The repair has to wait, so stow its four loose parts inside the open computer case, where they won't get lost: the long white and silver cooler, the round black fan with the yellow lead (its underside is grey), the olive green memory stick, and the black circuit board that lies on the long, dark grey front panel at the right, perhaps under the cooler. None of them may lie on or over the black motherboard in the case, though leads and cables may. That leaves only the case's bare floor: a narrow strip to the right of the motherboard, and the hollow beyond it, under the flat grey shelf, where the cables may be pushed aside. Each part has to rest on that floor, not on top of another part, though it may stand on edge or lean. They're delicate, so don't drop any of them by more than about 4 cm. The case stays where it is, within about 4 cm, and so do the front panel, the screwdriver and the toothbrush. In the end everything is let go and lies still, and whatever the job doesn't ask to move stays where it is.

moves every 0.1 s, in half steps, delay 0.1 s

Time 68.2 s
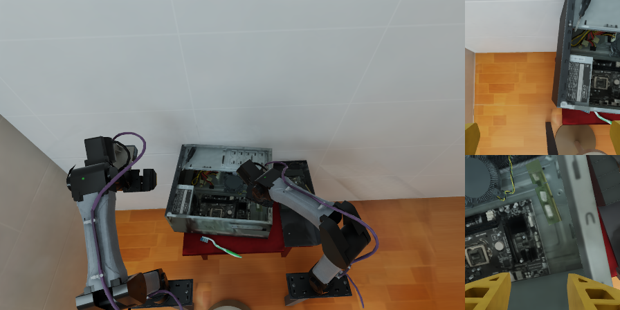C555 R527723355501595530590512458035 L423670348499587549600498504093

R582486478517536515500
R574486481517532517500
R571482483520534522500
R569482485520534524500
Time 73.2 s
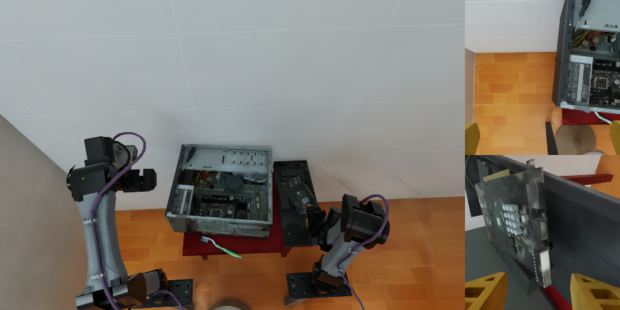C555 R574759356478566572515575436040 L423670348499587549600498504093

R505514540506504494500
R507512535506504494500
R510508527504504494500
R510514523502504494500
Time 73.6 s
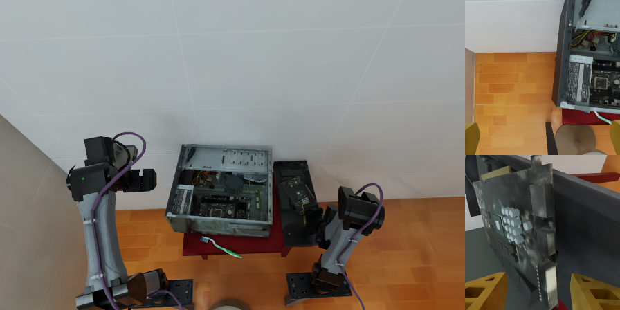C555 R574760360478564574516577438040 L423670348499587549600498504093

R507518519500504494500
R505522520498504494500
R505522520498504494500
R507516517498504496500
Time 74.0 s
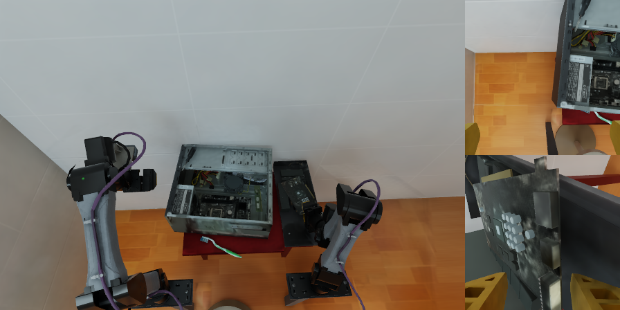C555 R573761362478563574516577439040 L423670348499587549600498504093

R509514513498506496500
R508514507498506496500
R508514505498504496500
R508514505496504496500
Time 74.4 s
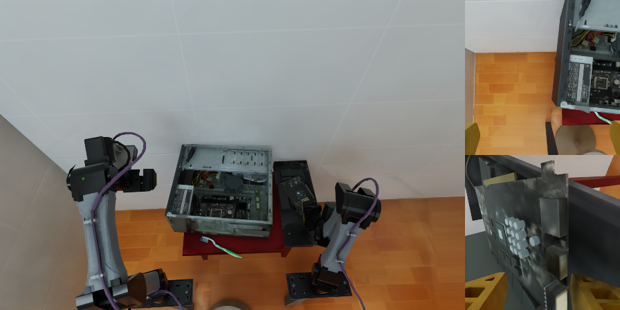C555 R573761363479563575516578439040 L423670348499587549600498504093

R508514505496504496500
R506512502496504496500
R504510500
R502506500
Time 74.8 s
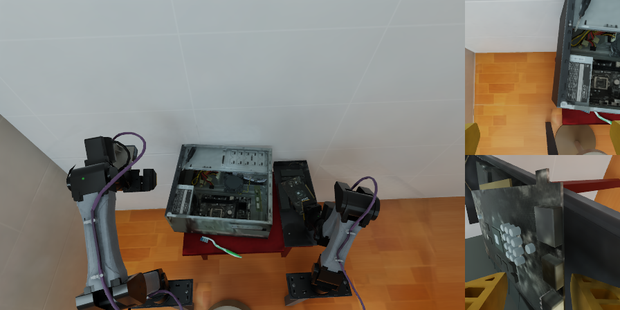C555 R574763363481564574516577438040 L423670348499587549600498504093

hold
hold
hold
hold
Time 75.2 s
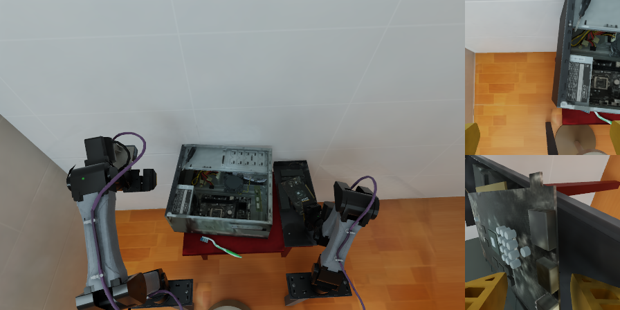C555 R574763364482564574516576438040 L423670348499587549600498504093

R500502498500498500487
R500504496500498500487
R500504496500500500465
R500500498502500500472
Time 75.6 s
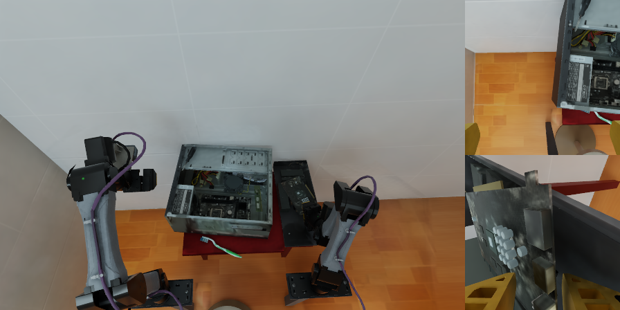C555 R574762365481562576517578440020 L423670348499587549600498504093

R501508490496500502480
R498526476486500503483
R498532472482500503485
R496532472482500503485
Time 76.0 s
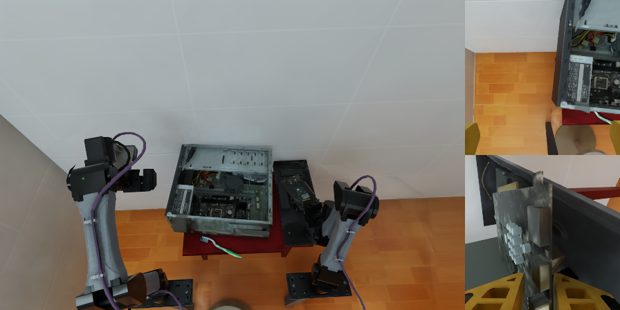C555 R575759367482558579517581444015 L423670348499587549600498504093

R496530474484500503485
R494508479490500503490
R491486485496500506490
R486466493502500506490
R484450501506498506490
R480460497498496506488
